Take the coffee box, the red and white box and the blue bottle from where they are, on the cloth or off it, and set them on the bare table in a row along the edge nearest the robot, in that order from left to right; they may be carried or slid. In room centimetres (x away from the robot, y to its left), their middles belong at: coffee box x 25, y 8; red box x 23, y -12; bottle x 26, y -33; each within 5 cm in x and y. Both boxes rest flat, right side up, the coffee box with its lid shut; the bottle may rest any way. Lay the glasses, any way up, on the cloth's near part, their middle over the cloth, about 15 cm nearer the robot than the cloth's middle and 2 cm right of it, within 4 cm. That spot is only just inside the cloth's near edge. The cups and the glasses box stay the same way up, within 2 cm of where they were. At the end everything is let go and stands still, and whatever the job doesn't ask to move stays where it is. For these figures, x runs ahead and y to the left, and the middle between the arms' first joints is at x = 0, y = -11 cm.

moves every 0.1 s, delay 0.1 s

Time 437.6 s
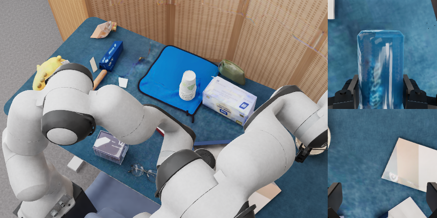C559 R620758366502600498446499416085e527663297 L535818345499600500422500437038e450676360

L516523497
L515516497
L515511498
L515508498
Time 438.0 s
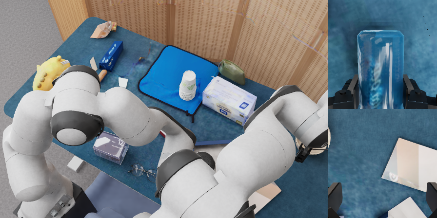C559 R620758366502600498446499416085e527663297 L535822345499600500422499437038e453679361

L514507499
L514507499
L512507498
L508507498
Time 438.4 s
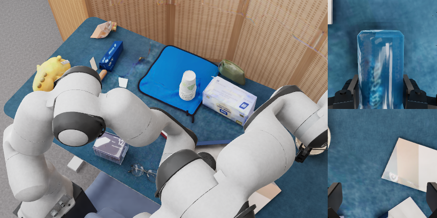C559 R620758366502600498446499416085e527663297 L538823345500600500423500437038e454680361

L504505499
L502502500
hold
L499497501
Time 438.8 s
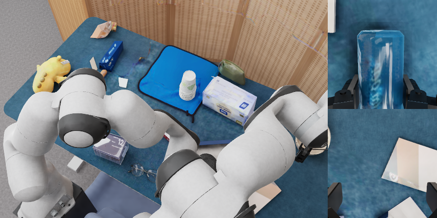C559 R620758366502600498446499416085e527663297 L539824344500600499423500436038e456682361

L498497501
L498498501
L498498501
L498498501
L498498500
L498498500
L498498500
L498498500
L498498500
L498498500
L498498500
L498498500
L498498500
L498498500
L497498500
L497499500
L497500500
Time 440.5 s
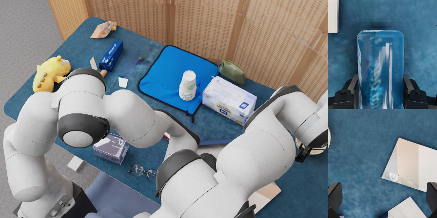C559 R620758366502600498446499416085e527663297 L539824345500600500423500437038e456681361

hold
hold
hold
hold
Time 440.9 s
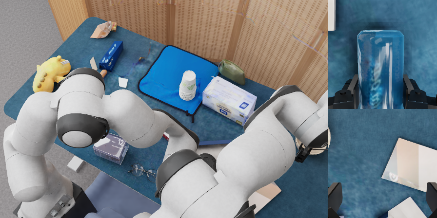C559 R620758366502600498446499416085e527663297 L538824345500600500423500437038e456681360

hold
L501500500500499500527
L501500500500499500527
L501500500500499500527
L501500500500499500521
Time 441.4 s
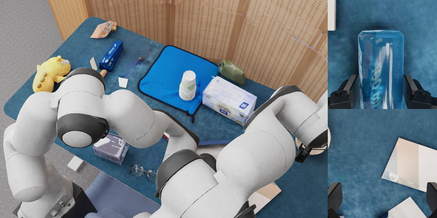C559 R620758366502600498446499416085e527663297 L539824345500600500423500436058e456681360

L500500500500500500508
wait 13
L501495500
L501489500
L501472500500498501500
L500457501501496501500
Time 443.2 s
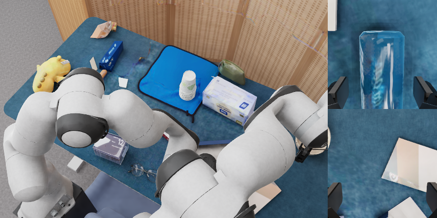C559 R620758366502600498446499416085e527663297 L539822344500600500423500436065e454680360

L496450503503491502500
L491450505504487503500
L472461511505483504500
L454472516506481504500
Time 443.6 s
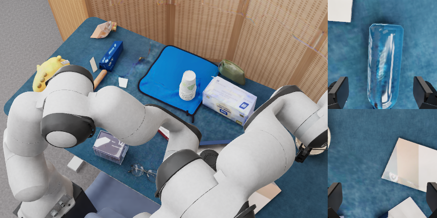C559 R620758366502600498446499416085e527663297 L537809347498600505429502429065e446674357

L431484524507480504500
L415491531507479504500
L407493536508477503500
L406493537509476502500
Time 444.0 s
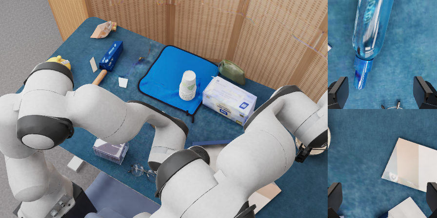C559 R620758366502600498446499416085e527663297 L517807354490599512444504417065e434667353

L418492532509478500500
L430492527508481499500
L452492519506486498500
L468493514505490497500
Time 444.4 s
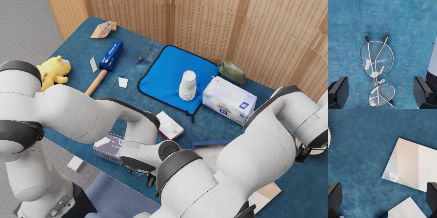C559 R620758366502600498446499416085e527663297 L493806363483597518461510408065e421662349

L485495509503494497500
L495496505501497497500
L501497503501498497500
L504498503500498497500
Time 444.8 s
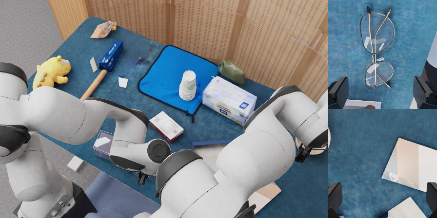C559 R620758366502600498446499416085e527663297 L488805365483597520465513407065e416661347

L504498502500498497500
L504498502500499497500
L503498502
L501498502
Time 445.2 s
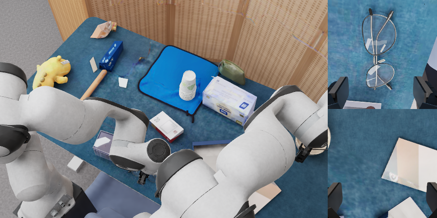C559 R620758366502600498446499416085e527663297 L489805365484597519466513407065e415661347

hold
hold
hold
hold
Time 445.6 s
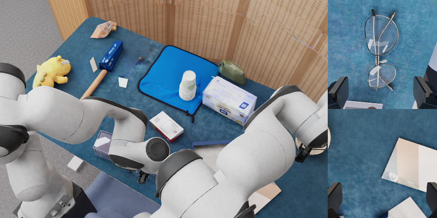C559 R620758366502600498446499416085e527663297 L489804365485597519467514407065e415661346

hold
hold
hold
L500505500500500500484
L500508500500500500484
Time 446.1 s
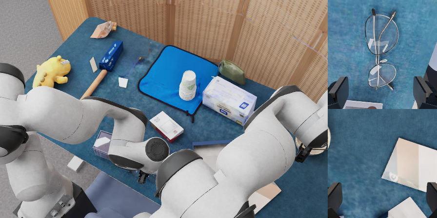C559 R620758366502600498446499416085e527663297 L489804365486597520467514407065e415661346

L500519501500500501485
L500529502
L500538502
L500544501498499502500
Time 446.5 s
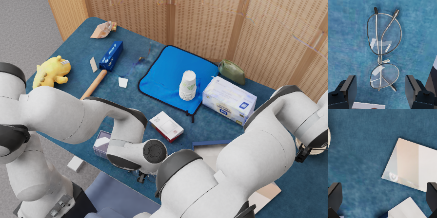C559 R620758366502600498446499416085e527663297 L488808367487597522466517407050e417662348

L500546501497499502500
L499546502497499502500
L500538502497499502500
L502531502497499503500
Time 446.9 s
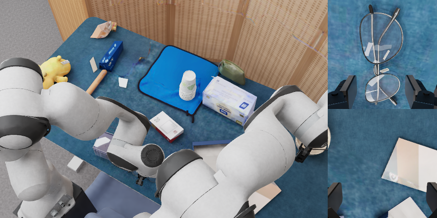C559 R620758366502600498446499416085e527663297 L486818368487597522466516407050e425664353

L505521501498499502500
L508514501
L510510501
L509509501
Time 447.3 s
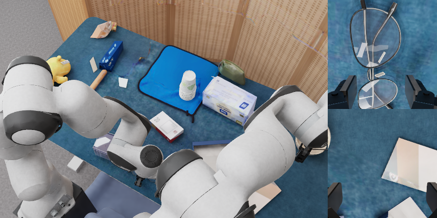C559 R620758366502600498446499416085e527663297 L485821368486597521466515407050e430665355

L509509501
L507509500
L504509500
L501506499
